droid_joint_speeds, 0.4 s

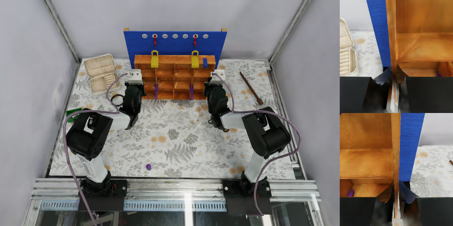R joints 25 103 44 55 25 1, 469 -167 160, 100 -1 -6, -1 -100 0, 5. L joints -24 102 44 53 -23 -3, 468 174 164, 100 0 -5, 0 -100 -1, 5. Camera -176 25 981, 50 0 -87, 0 -100 0

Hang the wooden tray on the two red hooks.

[-0.02, 0.04, 0.02, 0.02, -0.02, 0.00, 1.00, 0.01, 0.03, 0.02, 0.01, 0.01, 0.00, 1.00]
